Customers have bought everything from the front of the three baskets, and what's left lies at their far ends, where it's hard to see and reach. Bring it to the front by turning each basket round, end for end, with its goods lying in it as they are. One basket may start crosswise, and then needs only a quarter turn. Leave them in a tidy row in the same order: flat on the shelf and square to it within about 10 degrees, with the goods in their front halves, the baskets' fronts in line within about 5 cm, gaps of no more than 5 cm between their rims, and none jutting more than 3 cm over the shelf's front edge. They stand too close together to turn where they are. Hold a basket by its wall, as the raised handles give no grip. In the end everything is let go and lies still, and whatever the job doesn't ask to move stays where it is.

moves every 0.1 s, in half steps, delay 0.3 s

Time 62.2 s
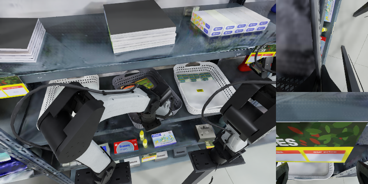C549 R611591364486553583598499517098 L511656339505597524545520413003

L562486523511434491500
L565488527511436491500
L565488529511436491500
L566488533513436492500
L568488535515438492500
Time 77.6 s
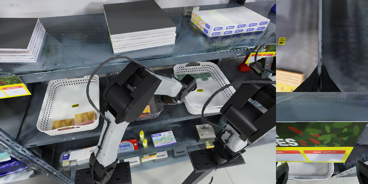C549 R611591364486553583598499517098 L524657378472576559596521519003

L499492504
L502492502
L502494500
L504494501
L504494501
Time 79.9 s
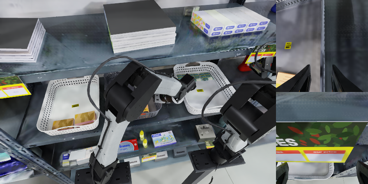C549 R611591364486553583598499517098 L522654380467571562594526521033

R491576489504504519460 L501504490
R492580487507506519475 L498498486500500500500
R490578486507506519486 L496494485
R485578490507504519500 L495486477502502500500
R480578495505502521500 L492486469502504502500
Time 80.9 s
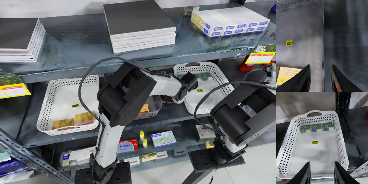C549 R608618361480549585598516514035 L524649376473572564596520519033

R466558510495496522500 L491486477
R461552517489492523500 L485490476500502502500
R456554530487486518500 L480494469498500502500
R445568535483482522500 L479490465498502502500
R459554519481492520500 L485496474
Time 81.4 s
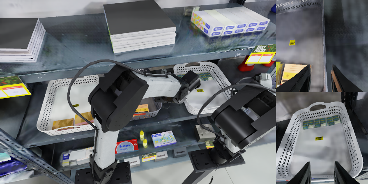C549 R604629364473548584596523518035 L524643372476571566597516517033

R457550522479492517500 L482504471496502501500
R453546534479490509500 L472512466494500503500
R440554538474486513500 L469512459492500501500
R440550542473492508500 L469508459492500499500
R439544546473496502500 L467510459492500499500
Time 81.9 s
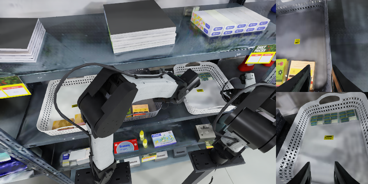C549 R594637372459550576591528530035 L521638368479572566598514517033

R443536547474498500500 L465516459490502501500
R447526545476506497500 L465518459490502501500
R454510554485512490500 L465520461490500503500
R457492563492516485500 L465520463490500503500
R477492547491518489500 L474522472492500503500
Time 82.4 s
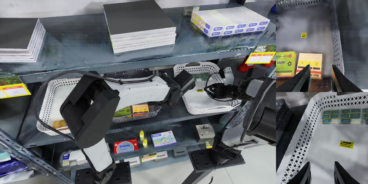C549 R580644382451558565587532538035 L516636361482574565598510517033

R475486547496522483500 L470522470492500501500
R465482550501526478500 L463524463490498501500
R461478547503524476500 L463524463490498503500
R470478540504532472500 L459522460490498501500
R475478537505538466500 L456526456488498500500
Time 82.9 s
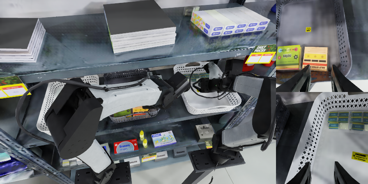C549 R568644390458564564590523537035 L511635356484577562598507516033

R474484529505536462500 L448528449488500500500
R485488524505536462500 L452528451488498498500
R504494517502532470500 L462530465490498501500
R510492515504528474500 L468530469490498503500
R508486515505524476500 L468532471489498505500
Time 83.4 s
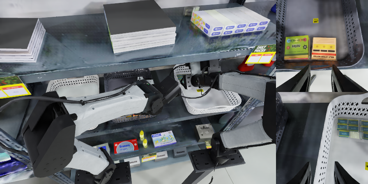C549 R555643393476571566595505529035 L503634347488579559599503516033

R500484512505520478500 L466530471489498505500
R502484512507520481500 L469528474491498505500
R506482515508518485500 L474528480493498505500
R506484513508516487500 L478528483493498505500
R505484509506514487500 L478528483493498505500
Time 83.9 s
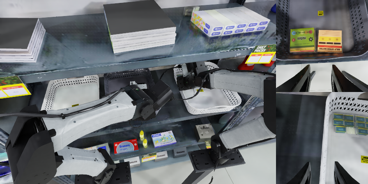C549 R553645392492575566597491522035 L499635342490581558599501516033

R501486508506512487500 L476528481491498507500
R499484508506512487500 L474526480491498507500
R501484508506512487500 L478526483493498505500
R503482510507512491500 L482526487493498505500
R504480515509510495500 L485526492493498507500
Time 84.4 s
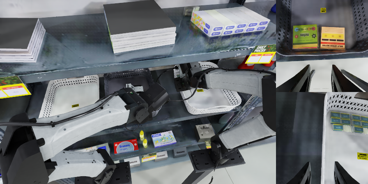C549 R553646391500575566597484519035 L497635340491582557599499516033

R504482515508508497500 L487528494493498509500
R502482514506508497500 L487528494493498509500
R502482514506508497500 L487528494493498509500
R503484510506506499500 L489522494495498509500
R503492505 L494514497495498507500
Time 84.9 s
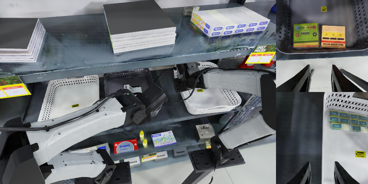C549 R553645391504575566597480516035 L495636339492582557599498516033

R502496502 L496508499
hold
hold
hold
hold
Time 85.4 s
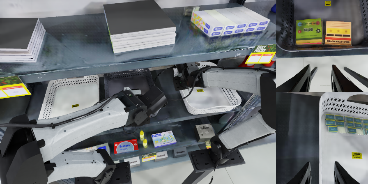C549 R554644393507573568597479513035 L494638338489583554599502517033

hold
R501520510498498500500
R502542518496496499500
R509570523492496497500
R517588523489496494500
R521578523490498497495
R519566521490498497495
R516548504490498497495
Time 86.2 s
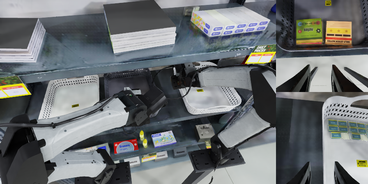C549 R552648400506571571597480512035 L494639338488584554598503517033

R513536494490498497495
R509522491494498499495
R509520493494498499495
R509520491494498499495
R509520491494498499495
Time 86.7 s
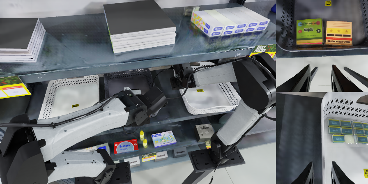C549 R553654403507572569597479512027 L494639338488583554598503517033

R509520491494498499495
R508520489494498497495
R506516489494498497495
R503510492496498499495
R503504496498500500495
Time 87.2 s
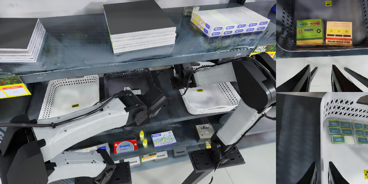C549 R554654403506572569597479513018 L494639338488583554598503517034

R503504496500500500495
R502502498500500500495
R502500498500500500495
R500496502500500500495
R498496502
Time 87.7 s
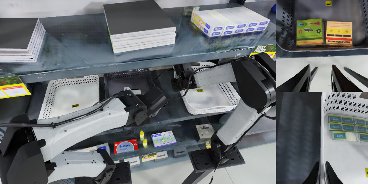C549 R554656402506573568597479514008 L494639338488583554598503517034

R498496502
R498496502
R493500493498492500508
R488502482492484499500
R482502469488474498500
R475502458484464498500
R473500448480454497500
R472500440478448495500
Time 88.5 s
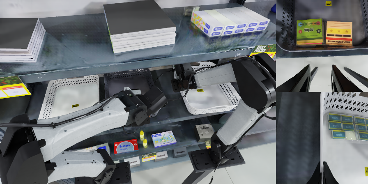C549 R554657401506574567596478516003 L494639338488583554598503517034

R476500436479446493500
R481500435481446493500
R489500436483446492500
R494500437483446490500
R498500439484444488500
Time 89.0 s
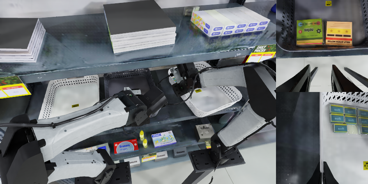C549 R552657391495583555589478541003 L494639338488583554598503517034

R502500442484444486500
R508500443486444486500
R512500443486444484500
R517500446488444484500
R521500448488444482500
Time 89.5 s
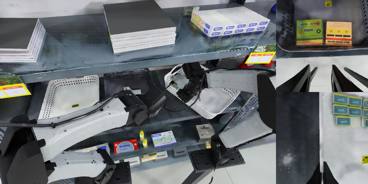C549 R555656379489591541571478567003 L494638338488583554598503517034

R527500451489444480500
R529500451491444481500
R534500454493444479500
R538500457493444477500
R542502457493444475500
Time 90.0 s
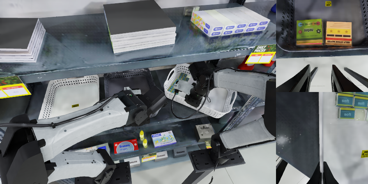C549 R561656369491596528546479586003 L494638338488583554598503517034

R548502460493444475500
R553502463496444471500
R555504465496442469500
R557504469498446469500
R558504472498450471500
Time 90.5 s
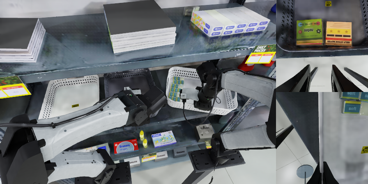C549 R569655362496598521516480597003 L494638338488583554598503517034

R543504478497462477500
R539504479499466478500
R537504481499470480500
R539504481499472480500
R534502486498476482500
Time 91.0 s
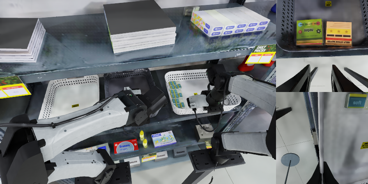C549 R579655358503598522487479597003 L494638338488583554598503517034

R530504486498480482500
R530504488500482482500
R530504486500484484500
R532502488500484484500
R527502492500486484500
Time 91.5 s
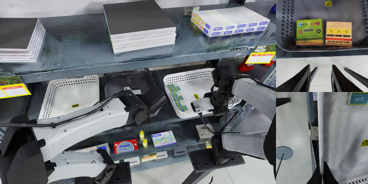C549 R583655356506597523475479595003 L494638338488583554598503517034

R521502493500488486500
R517504494500492488500
R515504494497494490500
R513504494497496490500
R513504494497496490500
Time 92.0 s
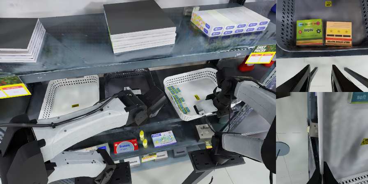C549 R586655355508596525469479593003 L494638338488583554598503517034

R513504494497496492500
R511504493497496492500
R509502495499498494500
R507502495
R505502497
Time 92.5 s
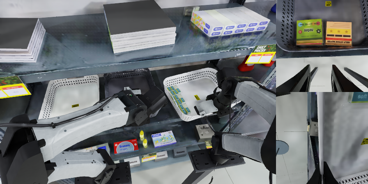C549 R587655355510596525467480592003 L494638338488583554598503517034

hold
hold
hold
hold
R500500500500500500531
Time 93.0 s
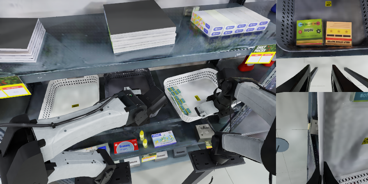C549 R587655355512596525466480592003 L494638338488583554598503517034

R500500500500500500531
R495498503499502504517
R492498503501502506500
R491498505501502506500
R491498505501502506500
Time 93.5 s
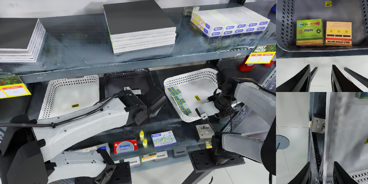C549 R589656354515596524465482592034 L494638338488583554598503517034

R502462512508506497500
R515426524514510488500
R523402523512514473500
R526398518505516462500
R510424528511524465500
R497444554524530469500
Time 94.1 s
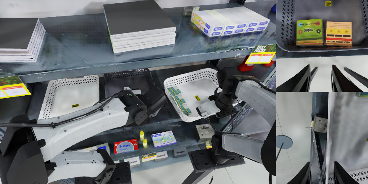C549 R589651353517596522467484593034 L494638338488583554598503517034

R479478554530534490500
R467498546533536507500
R460506539536534519500
R458516529531532524500
R461520523526534528500
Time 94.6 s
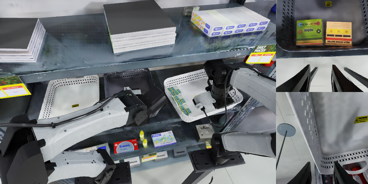C549 R587642360533591526478481596034 L494638338488583554598503517034

R458514525528534532500
R456506530530534534500
R451504534530534534500
R440500542529532536500
R431502547529530538500
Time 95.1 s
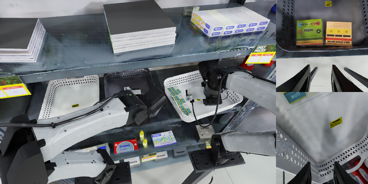C549 R580644367526588540502458591034 L494638338488583554598503517034

R448504529518522529500
R446504525515518526500
R435502534516514528500
R430500537518514529500
R428496539518516531500
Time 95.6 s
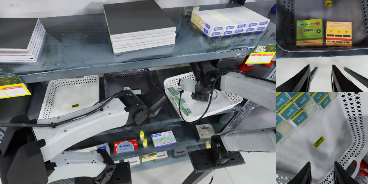C549 R569644376516584552525446580034 L494638338488583554598503517034

R422488542521518535500
R437486536518516531500
R439474536520520533500
R436464544523524537500
R433458547527528542500
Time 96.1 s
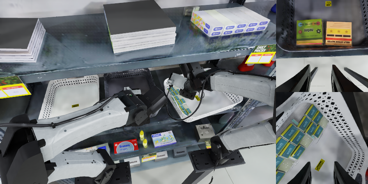C549 R555645383505579561541443571034 L494638338488583554598503517034

R439452546526534544500
R447456535520536545500
R450460529516538549500
R453466520510536548500
R454472514506534545500
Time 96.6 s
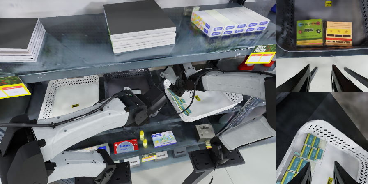C549 R545643389498572569564448556034 L494638338488583554598503517034

R455478504501532540500
R460484497497528536500
R468484496496524530500
R474484498497518522500
R476484499498514518500
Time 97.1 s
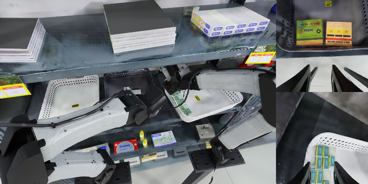C549 R538643389495573568584466542034 L494638338488583554598503517034

R476486499498510514500
R476488497498508514500
R476488497498506512500
R476486499498504512500
R475482505501500510500
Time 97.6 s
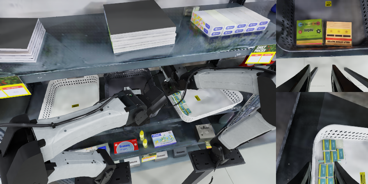C549 R538645386497577564590474535034 L494638338488583554598503517034

R475478509505500509500
R477478509505498507500
R479478509505498507500
R479478509505498507500
R483482508505498505500
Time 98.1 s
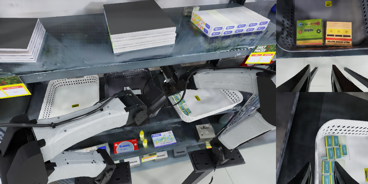C549 R537646385496578562591477534034 L494638338488583554598503517034

R489490505
R494496503
R495496503
R498496502
R500498502
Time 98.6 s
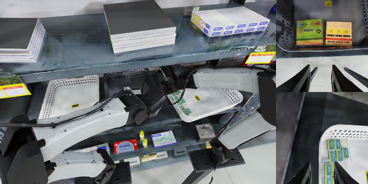C549 R535644386494577564592479534034 L494638338488583554598503517034

hold
hold
hold
hold
R510526497496500497500
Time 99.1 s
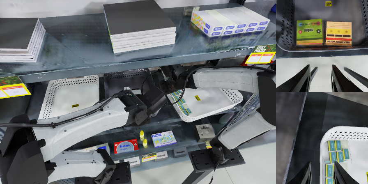C549 R535643386494577564592479534034 L494638338488583554598503517034

R517552496495500495500
R523574497493500493500
R529594492489498490500
R528578500491500493495
R524558505493500495495
R520540501495500495495
R521534491493498493495
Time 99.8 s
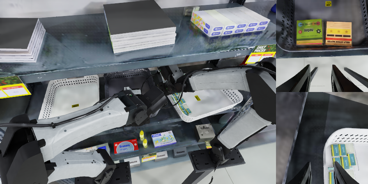C549 R534651389492575566592480533033 L494638338488583554598503517034

R522532485491498493495
R523532483491500493495
R522530485491500493495
R522530485491500493495
R520526487493500495495
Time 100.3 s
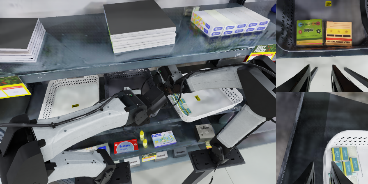C549 R533652391492574567592480533025 L494638338488583554598503517034

R514516490494500497495
R507508495496500497495
R500502498500500500495
R500500500500500500495
R500500500500500500495
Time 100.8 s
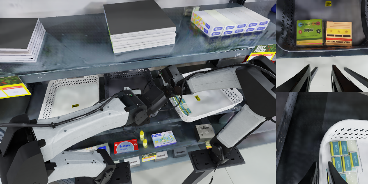C549 R536656389494577564592479534015 L494638338488583554598503517034

R500498500500500500495
R500500500500500500495
R500500500500500500495
hold
hold
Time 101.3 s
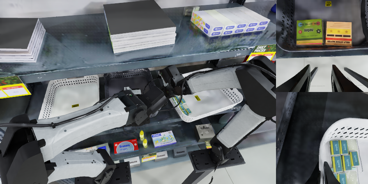C549 R536656389494577564592479534005 L494638338488583554598503517034

hold
R497502494498492498508
R494504485494484497500
R490504472491472495500
R487504462487462492500
R486502452485452492500
R487502446483446490500
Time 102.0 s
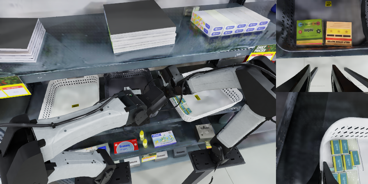C549 R536656389493578563591479537003 L494638338488583554598503517034

R493502445485442490500
R495502445487442488500
R502500444489442488500
R506500444489442488500
R511500447491442489500
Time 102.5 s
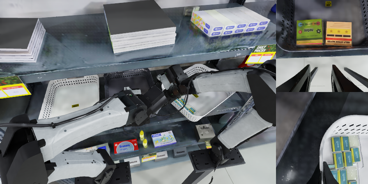C549 R536656380481584550576480562003 L494638338488583554598503517034

R513498451493442489500
R514498454495440489500
R516498454497440490500
R518498456499440490500
R520498456499440490500
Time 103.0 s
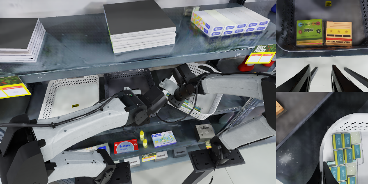C549 R540656371475590537551480584003 L494638338488583554598503517034

R522498461501440490500
R523498465503438492500
R524494471503442492500
R526492475503444492500
R522486485507448495500
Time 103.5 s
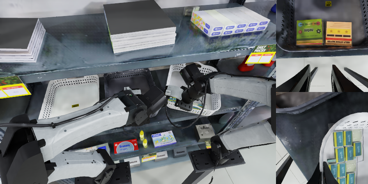C549 R546656364472593525521480596003 L494638338488583554598503517034

R519482495508452497500
R510480501508462499500
R504484503506468499500
R500486502504474501500
R500490500504478501500
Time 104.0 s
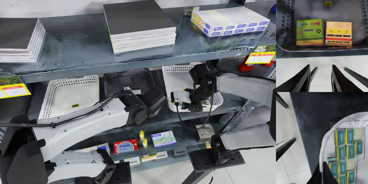C549 R553656360471594517494481598003 L494638338488583554598503517034

R500492498502482502500
R503496496500482500500
R501496496500486502500
R498494500500490502500
R496494499500492502500
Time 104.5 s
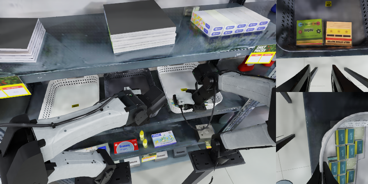C549 R555656359471595514484480597003 L494638338488583554598503517034

R496494499500494500500
R496496501
R496494501
R496494501
R496496501
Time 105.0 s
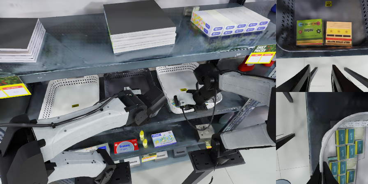C549 R555656359470595514481480596003 L494638338488583554598503517034

R495496503
R497496504
R497496504
R497496504
R497496504
